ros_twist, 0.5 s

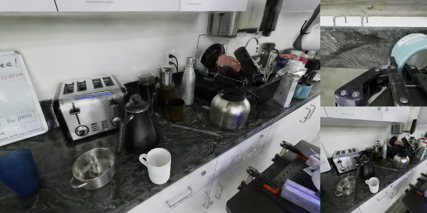R 334 -542 57, 1 -5 -100, 1 100 -5, 10. Camera 45 633 434, 75 -44 -49, -52 -85 -3

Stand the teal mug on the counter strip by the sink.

twist: {linear: {x: 0.000, y: 0.001, z: 0.000}, angular: {x: 0.00, y: 0.00, z: 0.00}}
gripper: {position: 0.000}
